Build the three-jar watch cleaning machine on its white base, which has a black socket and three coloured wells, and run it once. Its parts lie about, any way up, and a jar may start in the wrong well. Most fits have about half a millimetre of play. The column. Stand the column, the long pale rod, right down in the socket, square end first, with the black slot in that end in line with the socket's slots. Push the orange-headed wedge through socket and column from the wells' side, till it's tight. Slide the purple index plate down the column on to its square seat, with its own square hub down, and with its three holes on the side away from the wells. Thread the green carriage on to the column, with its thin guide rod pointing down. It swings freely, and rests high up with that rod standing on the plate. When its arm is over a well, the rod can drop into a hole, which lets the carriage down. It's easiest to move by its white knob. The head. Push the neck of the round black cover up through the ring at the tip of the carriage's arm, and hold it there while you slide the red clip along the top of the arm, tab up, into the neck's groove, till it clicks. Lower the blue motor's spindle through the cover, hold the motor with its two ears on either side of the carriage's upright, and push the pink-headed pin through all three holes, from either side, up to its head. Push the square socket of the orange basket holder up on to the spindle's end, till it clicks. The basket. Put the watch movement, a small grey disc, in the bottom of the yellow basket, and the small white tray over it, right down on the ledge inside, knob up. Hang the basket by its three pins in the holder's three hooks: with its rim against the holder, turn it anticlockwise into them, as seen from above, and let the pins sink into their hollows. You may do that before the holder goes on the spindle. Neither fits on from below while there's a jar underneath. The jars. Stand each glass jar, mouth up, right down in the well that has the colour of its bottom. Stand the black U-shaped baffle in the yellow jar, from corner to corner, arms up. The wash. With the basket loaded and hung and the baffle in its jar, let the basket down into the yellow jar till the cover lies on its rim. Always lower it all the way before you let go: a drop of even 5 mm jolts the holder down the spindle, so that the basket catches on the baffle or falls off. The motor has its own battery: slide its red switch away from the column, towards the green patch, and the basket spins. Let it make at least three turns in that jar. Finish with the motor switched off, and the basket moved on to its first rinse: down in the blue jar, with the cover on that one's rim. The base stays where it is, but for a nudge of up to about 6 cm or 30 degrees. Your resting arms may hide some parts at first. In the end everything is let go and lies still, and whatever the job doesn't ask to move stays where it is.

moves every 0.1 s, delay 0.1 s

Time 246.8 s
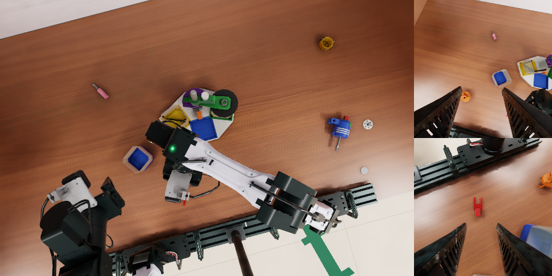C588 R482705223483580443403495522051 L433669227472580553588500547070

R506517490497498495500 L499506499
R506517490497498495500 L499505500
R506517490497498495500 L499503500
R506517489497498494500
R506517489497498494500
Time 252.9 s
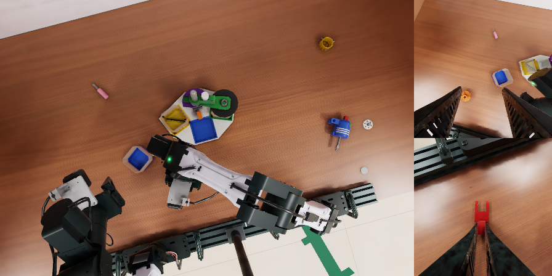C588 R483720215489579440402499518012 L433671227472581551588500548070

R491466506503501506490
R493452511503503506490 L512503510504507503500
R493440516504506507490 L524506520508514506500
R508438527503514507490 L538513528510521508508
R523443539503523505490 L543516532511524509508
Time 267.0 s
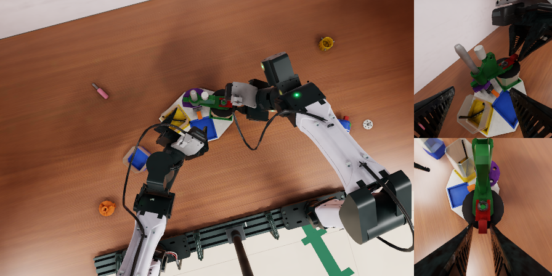C588 R520698280443582504510502600030 L492687270539535585581531450094

R557481505505514502505 L574515485489526493500
R568494502502519501509 L576522490488528496500
R571501501499520501507 L576526489488529498500
R570499503500521501509 L576521489489529498500
R569496504501521501506 L577518488490530497500
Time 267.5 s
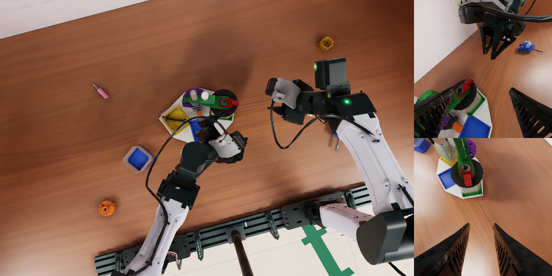C588 R546694283446582520534499594042 L522688267569538562559520422094

R568495503500521501509 L576517487490530497500
R568495503500521501507 L575519486489530497500
R570496508500520501509 L574520486490531497500
R571495512501520501506 L574520487491531496500
R573495513501521500500 L572523492492531494500
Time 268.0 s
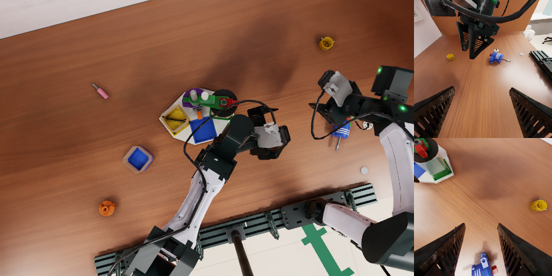C588 R577694287456582537563500577056 L554691266588540527526508404094

R575495514501523500500 L571525496492531493500
R573495512501522500500 L567528502493531491500
R572495511500522500500 L564529504494530489500
R561496511500519500500 L552530499494524490500
R551496509500516500500 L541532493494519493500
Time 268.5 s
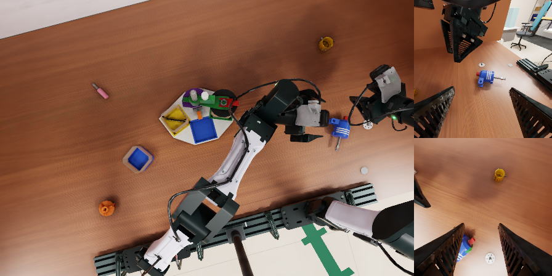C588 R607694291469581549584500554058 L584696272595530491490501400094

R534496508500511500500 L526529489495512497500
R525496507500508500500 L517526490497507499500
R515496506500505500500 L508523492497504500500
R512496505500504500500 L504522494497502501500
R509496504500503500500 L502523494496502502500
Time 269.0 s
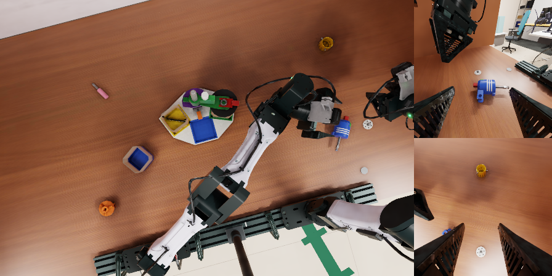C588 R616694293473581552589501545058 L593699272595524480479503402094

R509496504 L502524494496502502500
R509496504 L502524494496502502500
R509496504 L501525494495501503500
R508496504 L502526494495501503500
R508496504 L502526495495501503500
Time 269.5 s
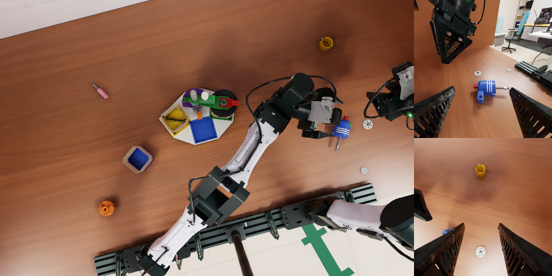C588 R617694293473581552590501544058 L593699272595523479478503402094

R506497502 L501526495495501503500
R505498501 L501526495495501503500
R505498501 L501526494495501503500
R504499501 L501526494495501503500
R504499502 L501526494495501503500
R504499501 L501526494495501503500
R504499501 L501526494495501503500
R504498501 L501524495496501502500
